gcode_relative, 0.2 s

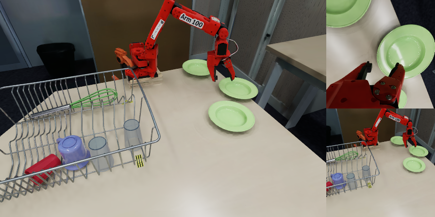R 104 243 48, 5 9 -99, 39 91 11, 39. Camera 562 -98 382, -72 22 -66, 28 96 1

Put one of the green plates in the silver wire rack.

G91 G1 X0.1 Y0.1 Z-0.5 A-0.1 B0.0 C0.3 S39.0
